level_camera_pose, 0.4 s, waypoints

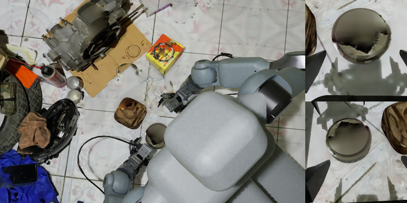R 58 1643 203, -45 77 -44, -68 2 74, 100. L -8 1680 85, 41 74 53, 78 0 -62, 100. Camera 1739, 0 99 16, 100 0 0
R514911301455577456432502574100 L498920271541574553578500438100

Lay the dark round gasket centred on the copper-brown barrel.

R514905342449584480466502594101 L498920271541574553578500438101
